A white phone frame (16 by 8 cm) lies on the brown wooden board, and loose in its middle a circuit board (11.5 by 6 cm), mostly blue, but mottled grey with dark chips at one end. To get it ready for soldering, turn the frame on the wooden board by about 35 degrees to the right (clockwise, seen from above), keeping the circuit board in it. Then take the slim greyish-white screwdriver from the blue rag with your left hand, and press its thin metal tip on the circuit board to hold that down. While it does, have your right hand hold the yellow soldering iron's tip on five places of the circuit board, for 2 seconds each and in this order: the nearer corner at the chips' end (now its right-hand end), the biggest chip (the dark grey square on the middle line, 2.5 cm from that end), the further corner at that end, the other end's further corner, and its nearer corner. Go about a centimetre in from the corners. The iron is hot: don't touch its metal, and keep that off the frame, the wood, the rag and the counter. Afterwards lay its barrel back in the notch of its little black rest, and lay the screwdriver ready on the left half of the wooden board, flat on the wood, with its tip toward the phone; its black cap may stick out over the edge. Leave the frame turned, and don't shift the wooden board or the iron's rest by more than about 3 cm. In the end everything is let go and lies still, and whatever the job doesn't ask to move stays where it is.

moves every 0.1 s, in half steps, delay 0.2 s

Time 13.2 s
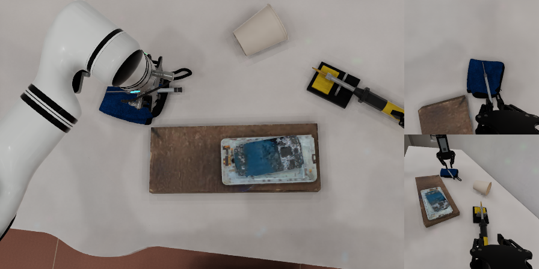C575 R559692309447571546551484584037e603609223 L458694319496598519517482597019e429610261

L498494514500488498500
L501496508
R496500501 L503498504
hold
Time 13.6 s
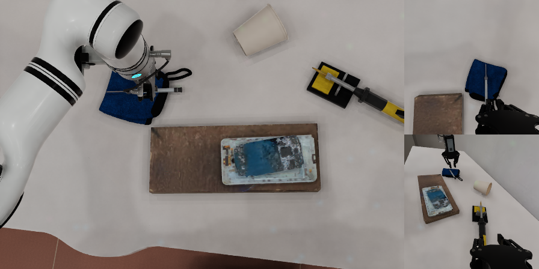C575 R561692309445570546549482585037e602610224 L457694322494599515501485599019e433606265

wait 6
R492508503 L494510501
R485516508 L490518500499500496500
R470536515 L482538499499498492500
R459550520 L473554498500498490500
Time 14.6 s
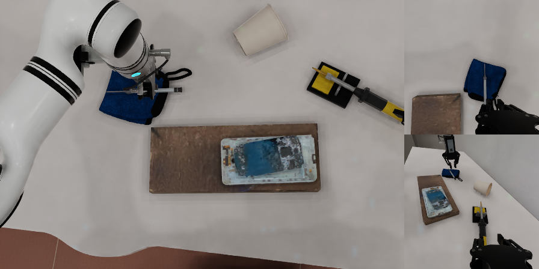C575 R560693309445570546549483585037e601611225 L457694323495599516502484599019e432606265

R464550516 L479552497499498494500
R477546510 L489544496
R488534504 L504528497
R490522500 L506520497
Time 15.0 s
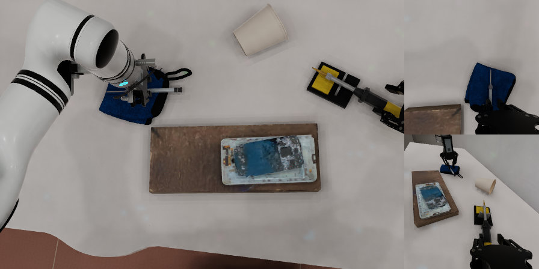C575 R554701313445570546549482585037e595615230 L452703323499599515500485599019e430608263

R496510501500500502463 L504510499500500498480
R498504500500500500463 L504506497500500498480
R498500500500500500477 L502504498500500500492
R500500500500500500480 L501502496500500500494
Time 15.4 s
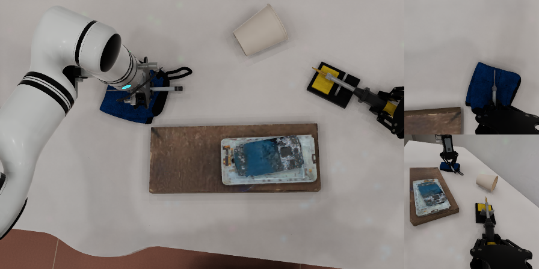C575 R553706313445570546549482585022e591618233 L452707323500599516500484599008e432608263

R502500498500500500480 L500502498500500500494
R500500498500500500480 L497502496498500500494
hold
hold
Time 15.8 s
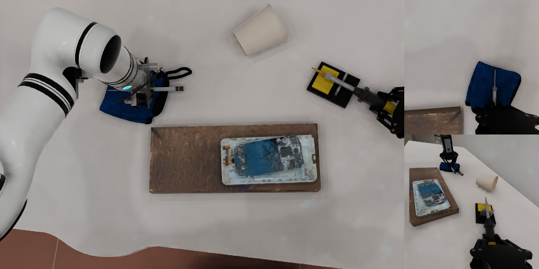C575 R553706313445569546549482585021e591618233 L453707323501599516500484599007e432609262

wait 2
R502490500 L502488500
R502478500 L500476500
R504450501 L502448502502496498494
R506432501 L506428499501492494494
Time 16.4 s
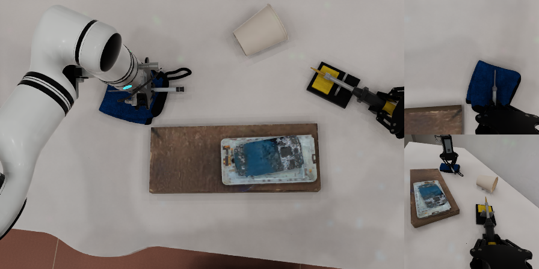C575 R552704313444569546549483585021e592617232 L453706323501599515500485599007e431608263

R514434498522484485490 L528428496498478476494
R519448493540472472490 L549438492494462460494
R516470487544470471490 L555456488493456455494
R513484490546470471490 L555468488495456452494
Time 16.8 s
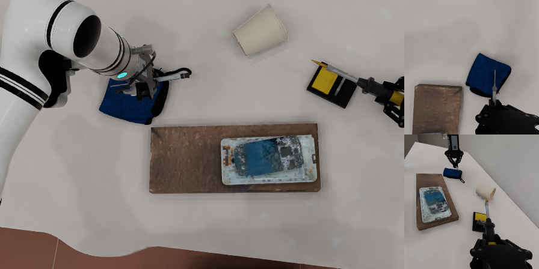C575 R553692313445568549541471586021e599613225 L459692322512598515485487598007e425609261

R504490487544470473490 L550476482493456453494
R496484486545468475490 L550478482492454451494e473540441
R492480485545470475490 L546480481494454450494e475544429
R487476482545470475490 L537482480495454452494
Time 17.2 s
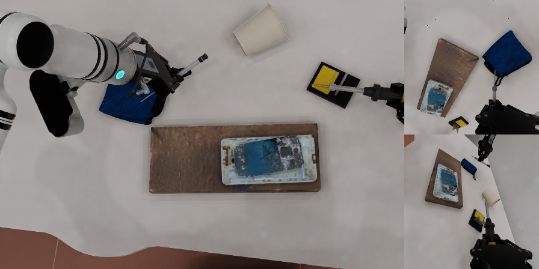C575 R555688311447561558509435576021e599615214 L471684320540589520451503587007e420615253

R483472478545470475490 L535486476494454450494
R480470475545470475490 L536490472494454448494
R473468470545468475490 L532494469492452449494e513538389
R473466468545470475490 L531496467492452449494e519528384
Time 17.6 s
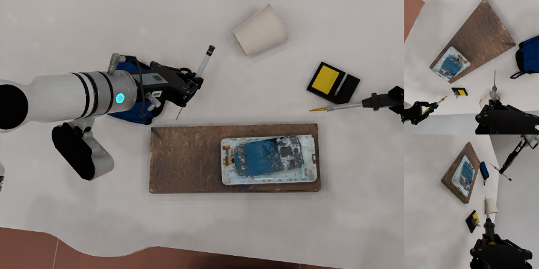C575 R552682307444551565476415547021e595619205 L479680316561572534431527567007e419625235

R468468464545470475490 L523502464492452451494
R465472459545470475490 L523506462492452451494
R468488460537474480490 L523522464493458457494e542500407
R473502466530478485490 L516540471492462463494e513492437
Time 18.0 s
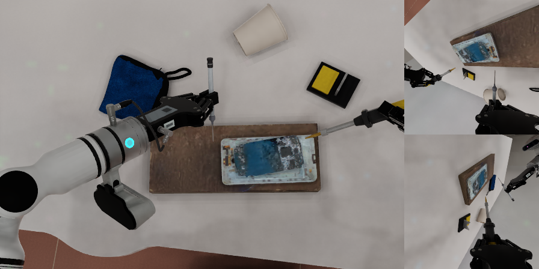C575 R547676300437542566450414506021e589622197 L486679309569550553428556541007e425631213

R485518480517488491490 L496546484495476481494
R493526491506496499490 L487542496495488493494
R496514499 L496518503497494496494
R496500503 L501504504
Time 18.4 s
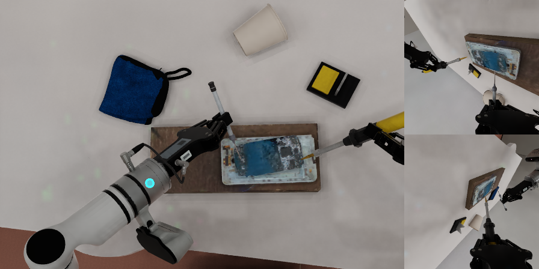C575 R542678294433536564441421483021e584624194 L489686303566538565434571526007e430630201

R499496504
R498498502
R500498502
hold
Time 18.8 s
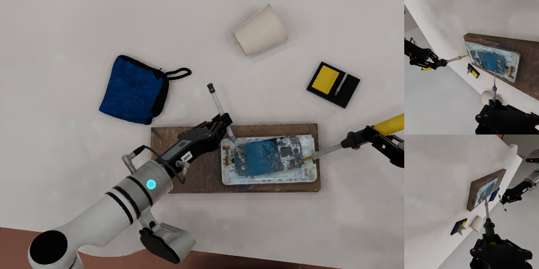C575 R542679294432536564442421483021e583625195 L489687303566537565435572524007e431630201

hold
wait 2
R500500502 L498508498502500502494
R501502506498496500490 L498514498506498501494
R501504504 L498516498
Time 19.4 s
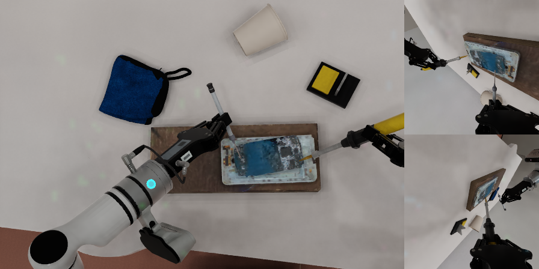C575 R542679294432536564442420483021e583625195 L489688304565537566434571525007e431630201

R502502502 L500516500
R502508500 L500512502e482500513
R502516500 L500508502e477500512
R500516500 L494508501
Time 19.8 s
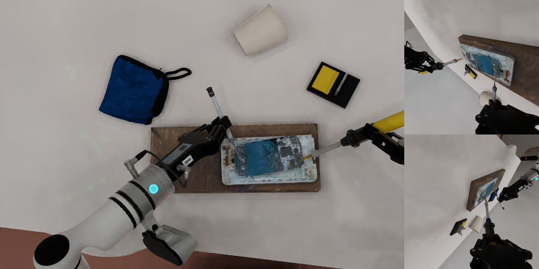C575 R542679295431536563442420482021e584625197 L489691303565536567434571526007e430631203

R498512500 L494510499
R498510500 L496510499
R498510500 L496510499e481498509
R498506500 L496510499e475498508
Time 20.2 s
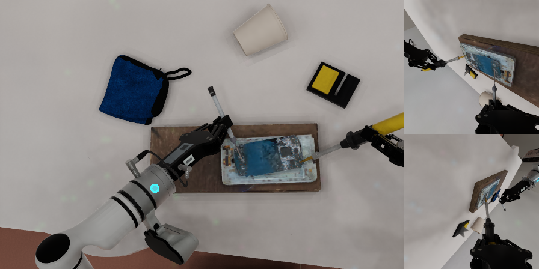C575 R542682295431536563442420482021e584626198 L489691304565535567435571526007e428631204

R500506500 L491510497
R502506500 L490508500
R502506498 L492508499
R502506498 L492508499
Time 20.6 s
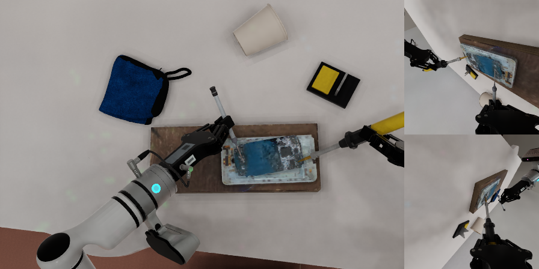C575 R542683295431535563443420482021e583626199 L490691304565535567435572526007e426630205

R502506498 L494508499
R502506498 L494508499
R502506498 L494506499
R502504498 L494506499
R502504498 L496506499
R502504500 L496506499
L496506499
L496506499
L496506499
L496506499
L496506499
L496506499
L496506499
L496506499
L496506499
L496504499
L496504499
L498504498
L498504498
L498504500
L498504500
L498504498
L498504498
R500492498 L498504498
R500482500 L498504498
R491478509 L498504500
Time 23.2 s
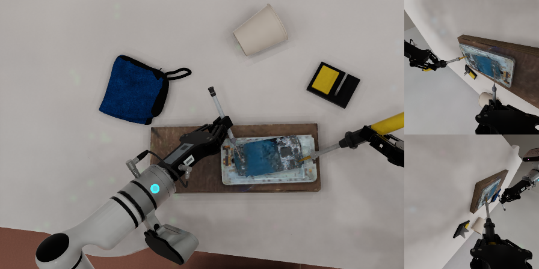C575 R542683295431536563442420482021e583626199 L489692304565535567435571526007e425630205

R481476519 L498504498
R473480524 L498504498
R472486527 L498504498
R478490517 L498504498
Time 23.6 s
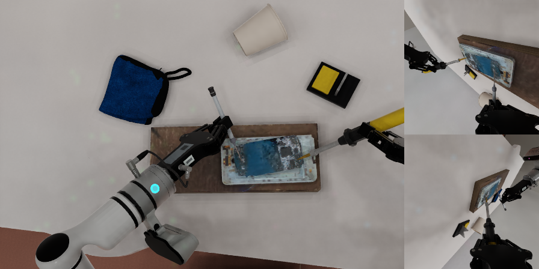C575 R541682297432538563441421483021e584626198 L489692304565535567435571526007e425630205

R489494508 L498504498
R492498503 L498504498
R492498503 L498504498
R494500503 L498504498
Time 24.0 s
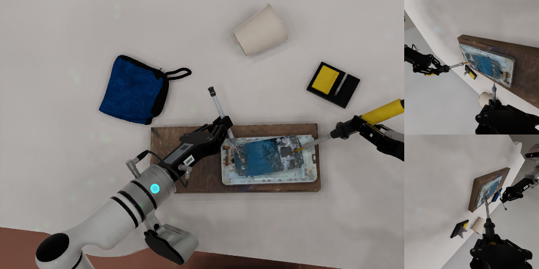C575 R539682299432537563441421483021e583627201 L489692304565535567435571526007e425630205

R496500503 L498504498
R498500502 L498504498
R498500500 L498504500
L498504500
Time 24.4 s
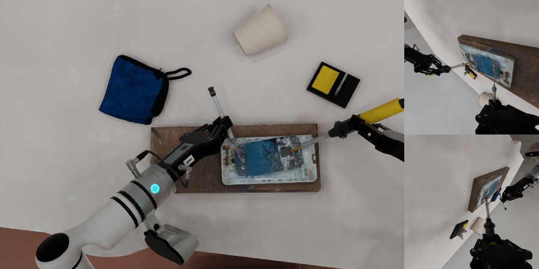C575 R538683299431536563442420483021e582627201 L489692304565535567435571526007e425630205

L498504498
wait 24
R498490498
R500482498
R508478511
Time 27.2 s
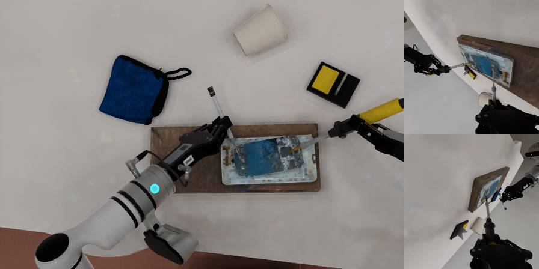C575 R538683299431536563442420483021e582627202 L489692304565536567434571526007e425630205

R514476524
R515484532
R515492532
R507496519
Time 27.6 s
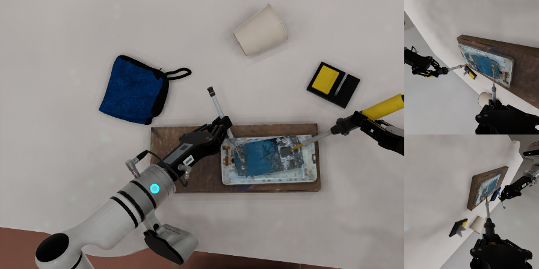C575 R539681301431537562442421483021e584627202 L489692304565536567434571526007e425630205

R502496510
R499500506
R499500506
R499498506
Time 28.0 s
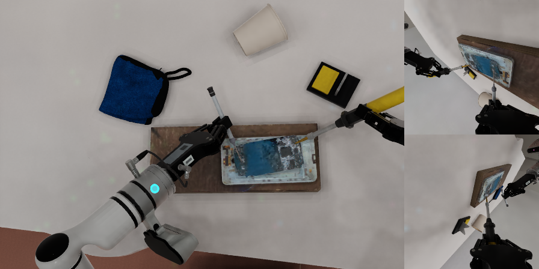C575 R541683303431537562441421483021e584627206 L489692304565536567434571526007e425630205

R499498506
R501498506
R501500504
hold
